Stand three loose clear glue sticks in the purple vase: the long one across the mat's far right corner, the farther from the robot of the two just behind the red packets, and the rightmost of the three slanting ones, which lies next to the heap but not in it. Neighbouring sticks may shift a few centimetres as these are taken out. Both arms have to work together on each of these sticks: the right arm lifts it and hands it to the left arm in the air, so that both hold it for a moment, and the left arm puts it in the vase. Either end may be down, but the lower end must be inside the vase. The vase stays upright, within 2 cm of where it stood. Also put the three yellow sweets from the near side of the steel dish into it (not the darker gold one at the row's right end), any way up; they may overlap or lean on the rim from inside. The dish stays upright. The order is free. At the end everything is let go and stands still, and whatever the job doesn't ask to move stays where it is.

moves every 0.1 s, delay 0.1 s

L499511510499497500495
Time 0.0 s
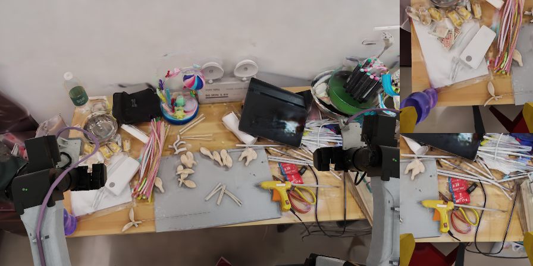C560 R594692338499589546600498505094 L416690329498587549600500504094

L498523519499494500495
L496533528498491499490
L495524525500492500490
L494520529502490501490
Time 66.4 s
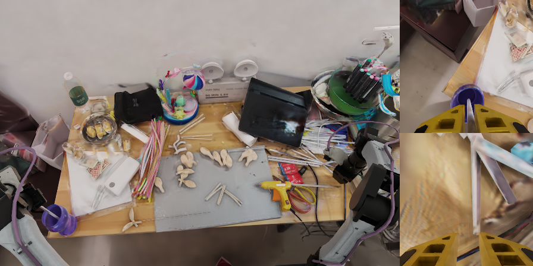C560 R630762350500600498578501563018 L377704316469583546580496560008

R503507505 L495514504504498505492
R503507505 L495514504503498505492
R503507505 L498518501502498504492
R502505505 L498511501501498503492
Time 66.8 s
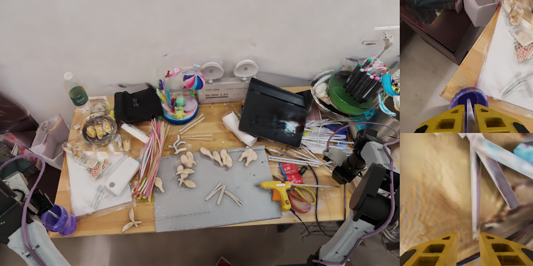C560 R630764350500600499577501563018 L377712316468582548580497560008

R503505505 L497507502502498503492
R503504505 L497506502502498503492
R502505504 L499509500501498502492
R502505504 L500508499
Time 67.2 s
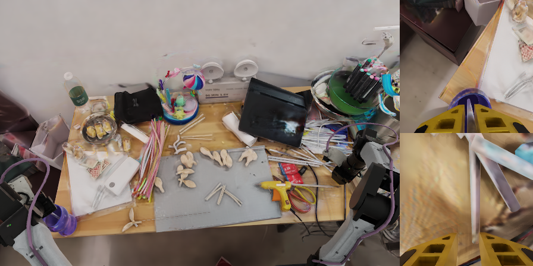C560 R630765350500600499577500563018 L376717316467581548580497560008

R502504504 L499505500
R502504504 L499504500
R502504504 L499505500
R502504504 L500506499
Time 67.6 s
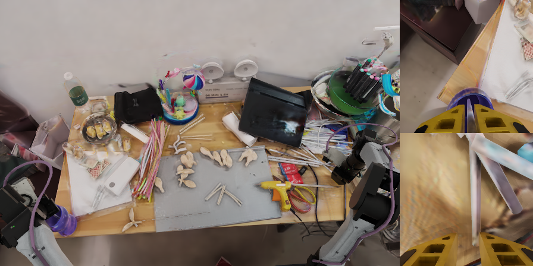C560 R630766350500600499577500563018 L377719316467581548580497560008

R502503504 L500503499
R502503504
R502503504 L499497500
R502503503 L499497500
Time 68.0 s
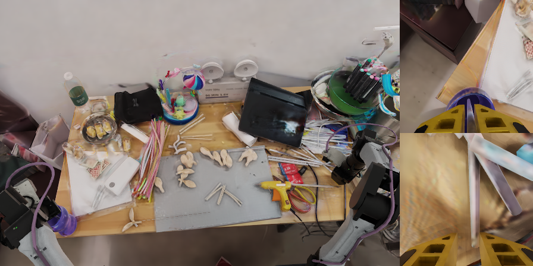C560 R630766350501600499577500563018 L377721315467581548580497560008

R501501502 L499498500
R501501502
R501501502
R501502502
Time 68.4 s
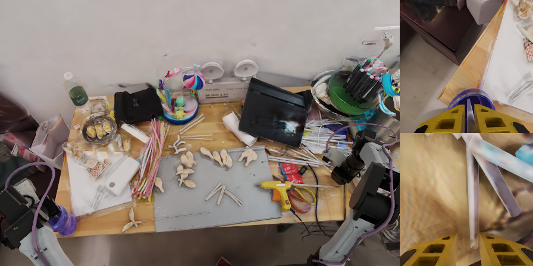C560 R630766350501600499577500563018 L377721315465581548579498561008

R501501502
R501502502
R501501502
R501501502
R501502502
R501502502501500499490 L500499500500501500514
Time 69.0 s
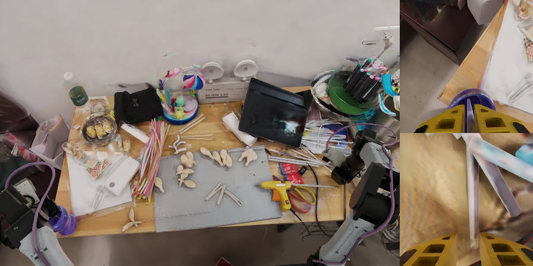C560 R630766350501600499577500563018 L376721315465581548579498561008

R501501502501500499490 L500499500500501500514
R500501501500500500495 L500499500500501500512
hold
hold
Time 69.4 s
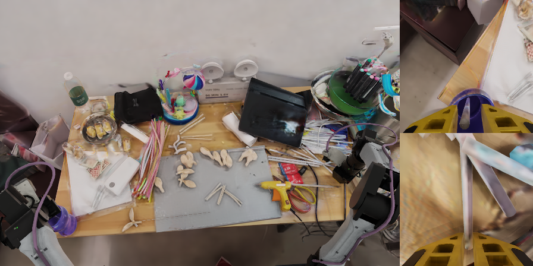C560 R630766351501600500578499563007 L376721315465581548579498561021

hold
hold
hold
hold
